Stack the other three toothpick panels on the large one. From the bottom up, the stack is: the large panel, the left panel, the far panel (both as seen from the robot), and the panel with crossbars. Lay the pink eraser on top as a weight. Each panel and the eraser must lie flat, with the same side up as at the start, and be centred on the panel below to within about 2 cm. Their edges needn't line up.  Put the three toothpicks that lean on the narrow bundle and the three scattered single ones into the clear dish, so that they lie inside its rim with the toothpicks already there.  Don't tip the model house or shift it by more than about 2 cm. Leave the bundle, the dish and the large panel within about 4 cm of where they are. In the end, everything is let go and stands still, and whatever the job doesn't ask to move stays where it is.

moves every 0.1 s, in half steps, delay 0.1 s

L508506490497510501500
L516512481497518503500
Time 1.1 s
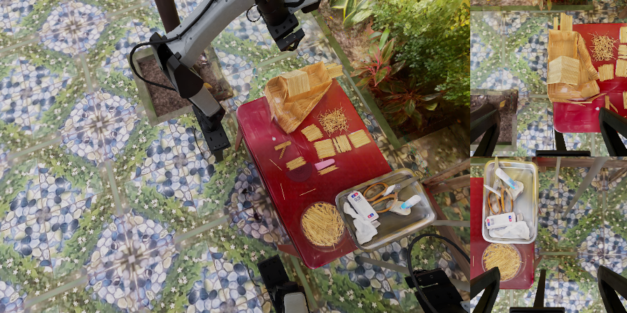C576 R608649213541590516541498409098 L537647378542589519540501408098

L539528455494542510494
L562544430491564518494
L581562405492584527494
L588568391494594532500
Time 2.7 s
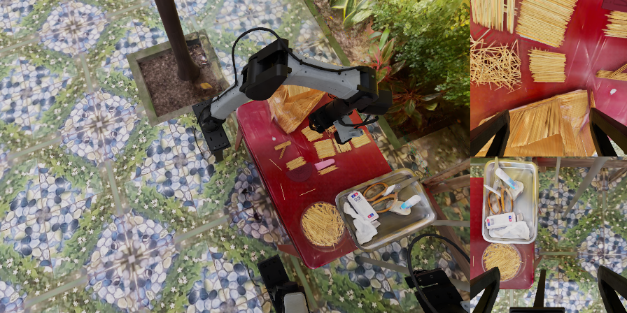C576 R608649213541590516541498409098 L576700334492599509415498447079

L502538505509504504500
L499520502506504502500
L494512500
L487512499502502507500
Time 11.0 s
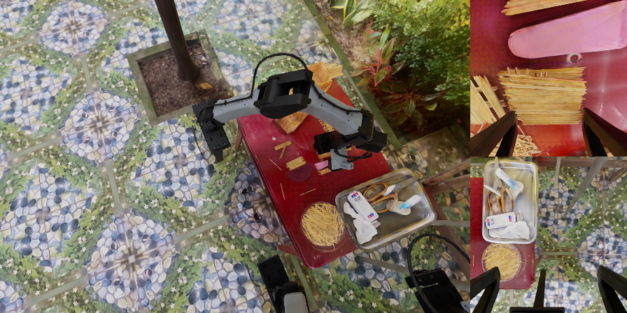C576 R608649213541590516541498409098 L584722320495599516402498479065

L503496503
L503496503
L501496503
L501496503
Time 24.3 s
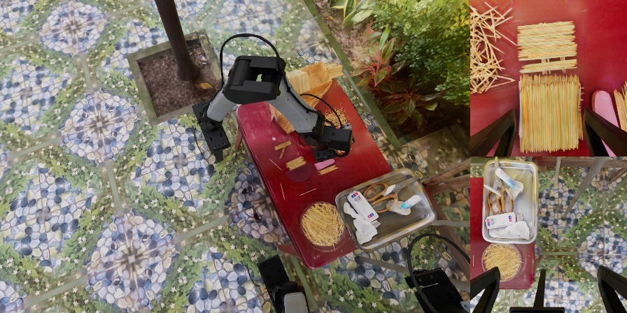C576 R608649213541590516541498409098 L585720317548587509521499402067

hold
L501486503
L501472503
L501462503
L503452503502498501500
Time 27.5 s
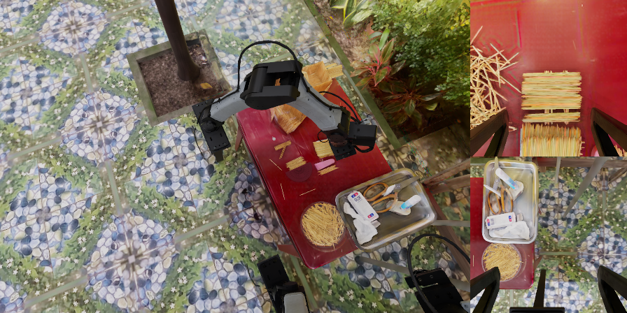C576 R608649213541590516541498409098 L599720321542590512529500404082

L495532496
L493526495502502501495
L495520496502502501495
L493518495502502501494
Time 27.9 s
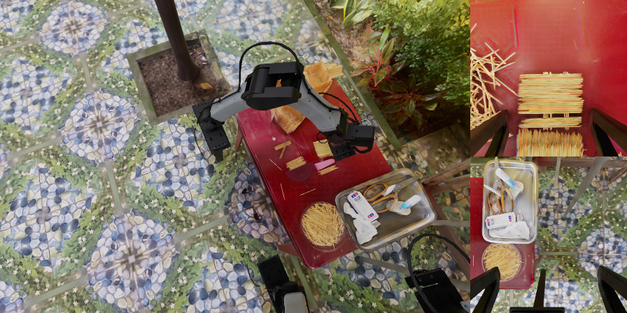C576 R608649213541590516541498409098 L599722321542590512529499404079

L493516497502500501494
L493516497502500501494
L494516500501500503494
L496510499502500501494
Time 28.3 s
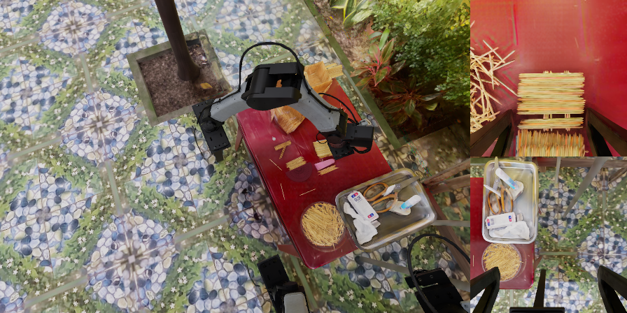C576 R608649213541590516541498409098 L599723321543590512529499404071

L496508499501500503494
L494508498501502503494
L494508498499502502494
L494508500499502504494
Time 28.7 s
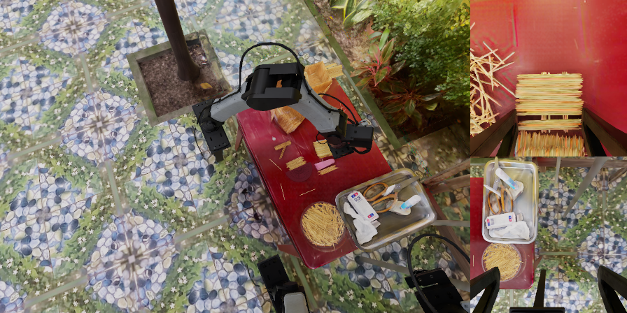C576 R608649213541590516541498409098 L599723321543589513530499404063

L492508499500502504494
L492508499500502504495
L492508499500500504507
L499498502
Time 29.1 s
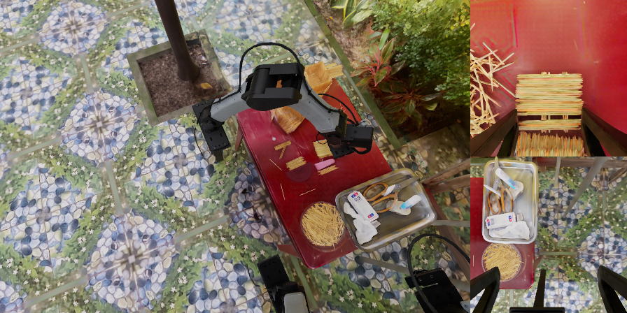C576 R608649213541590516541498409098 L600723321544589513530499404062

L507488505
L509464506
L510444506
L507432503
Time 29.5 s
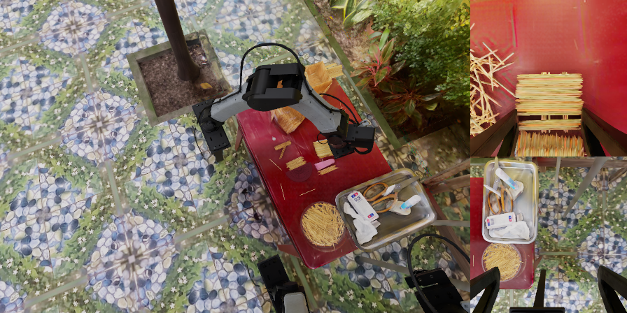C576 R608649213541590516541498409098 L599722321541590513529500404062

L508422501
L513428501498500493500
L517432500498500488500
L523432501498500484500
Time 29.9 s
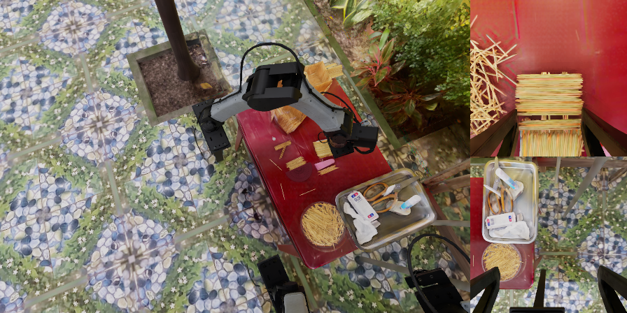C576 R608649213541590516541498409098 L597721321535593513529502404062

L526430500498500484500
L528430500498500482500
L528430500498500482500
L528434500498500482500
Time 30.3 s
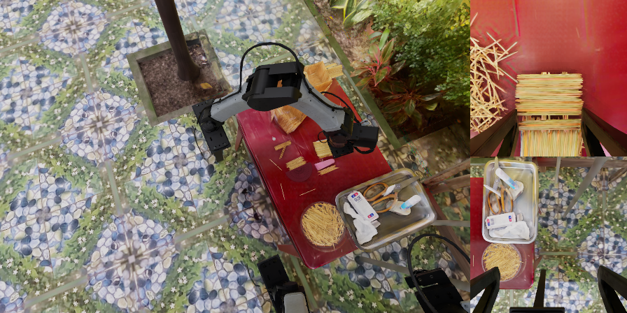C576 R608649213541590516541498409098 L597719321537592513529502404062

L522450500499500487500
L512476503500500494500
L502502505
L495512507
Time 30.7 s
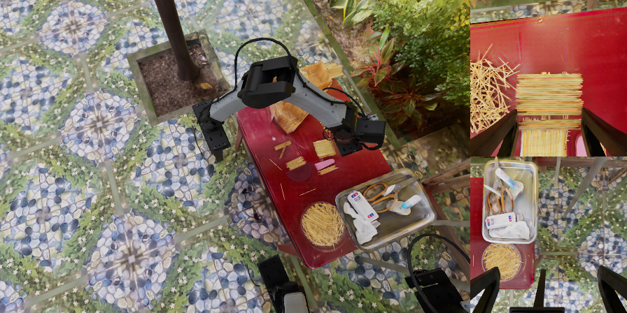C576 R608649213541590516541498409098 L601711320543589511528498404062

L495512507
L495512507
L495512507
L496512505
L497512503
L495512502
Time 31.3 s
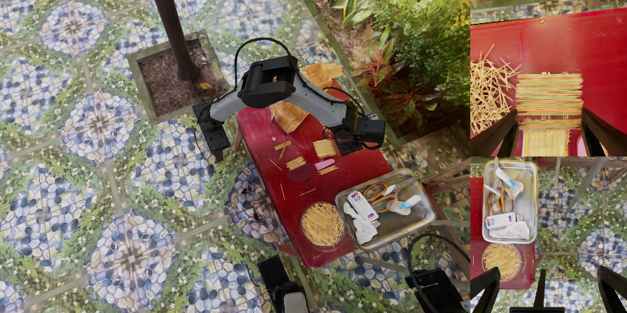C576 R608649213541590516541498409098 L601711320543589512529499404062

L496512500
L496512500
L480508496501502503500
L462504492
L426504481500510500500
L407484469498514493500
L425468462495514485500
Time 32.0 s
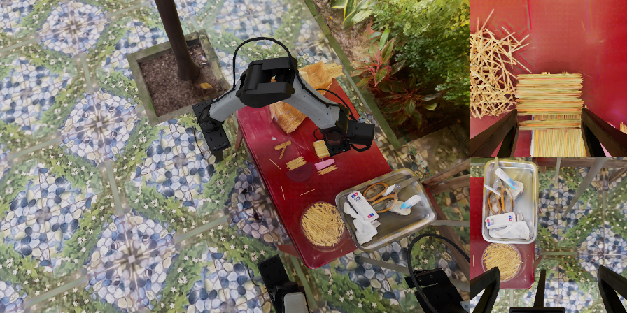C576 R608649213541590516541498409098 L586719322534593514527504404062

L460464460495512481500
L498484471493508480500
L509506482495504485500
L515510484496502488500
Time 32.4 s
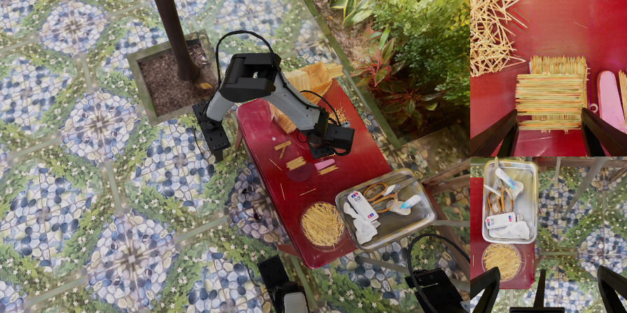C576 R608649213541590516541498409098 L579719319538592511522502403062

L519508484496502488500
L517504485496502490500
L511504487497502492500
L510500487
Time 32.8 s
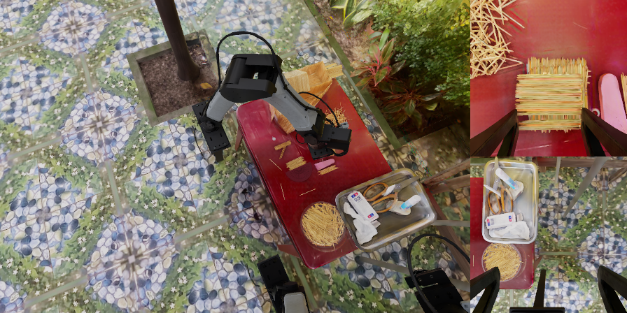C576 R608649213541590516541498409098 L580720319541591510522501403062

L510498487
L507498488
L507498488
L504500489
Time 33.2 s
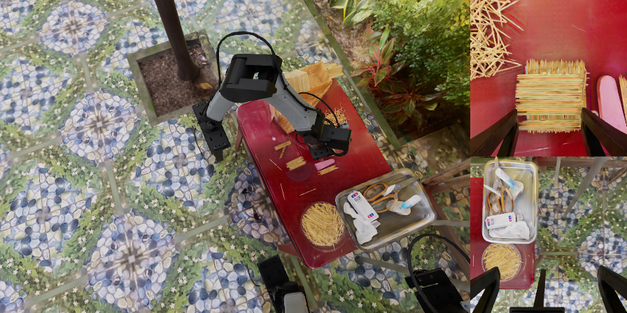C576 R608649213541590516541498409098 L581719318542590510522500402062

L503500493
L501500496
hold
L498502499499500502515
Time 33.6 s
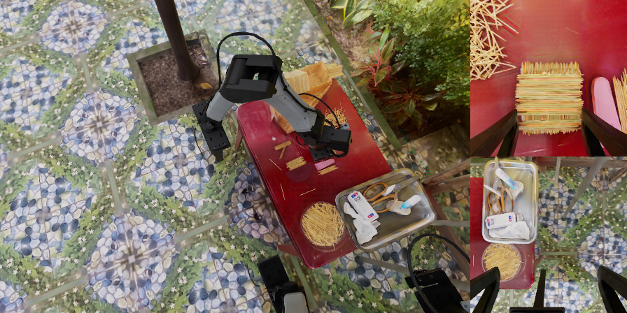C576 R608649213541590516541498409098 L582719317544589509521499402062

L498502499499500502515
L498500499499500502509
hold
hold
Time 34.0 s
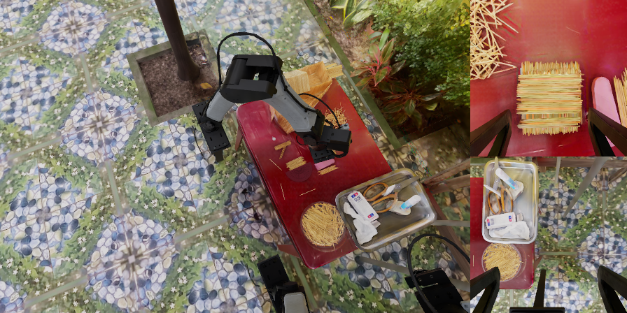C576 R608649213541590516541498409098 L582720317544590509521500402076

hold
L498486499
L498474499
L501470498
L508464497
L510454491497520501500
